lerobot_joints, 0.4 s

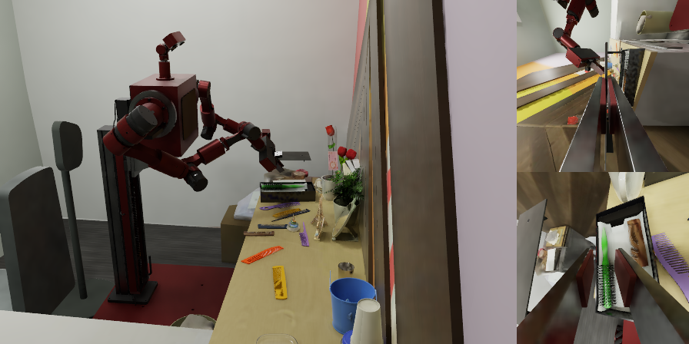R joints 130 -134 -106 -59 -20 70 35, 450 227 149, 53 40 -75, 12 -91 -41, 22. L joints -82 -43 97 -67 41 -95 28, 362 502 138, 14 -99 -1, -1 1 -100, 2. Camera 564 -1837 882, -10 93 -34, 99 10 0
{"right_j1.pos": 129.9, "right_j2.pos": -134.2, "right_j3.pos": -106.2, "right_j4.pos": -58.9, "right_j5.pos": -19.6, "right_j6.pos": 70.1, "right_j7.pos": 35.4, "right_grip.pos": 24, "left_j1.pos": -81.8, "left_j2.pos": -43.0, "left_j3.pos": 96.7, "left_j4.pos": -66.6, "left_j5.pos": 40.7, "left_j6.pos": -95.5, "left_j7.pos": 28.3, "left_grip.pos": 2}

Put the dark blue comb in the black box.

{"right_j1.pos": 117.2, "right_j2.pos": -125.8, "right_j3.pos": -102.9, "right_j4.pos": -76.5, "right_j5.pos": -22.8, "right_j6.pos": 73.6, "right_j7.pos": 18.9, "right_grip.pos": 24, "left_j1.pos": -81.8, "left_j2.pos": -43.0, "left_j3.pos": 96.7, "left_j4.pos": -66.6, "left_j5.pos": 40.7, "left_j6.pos": -95.5, "left_j7.pos": 28.3, "left_grip.pos": 0}
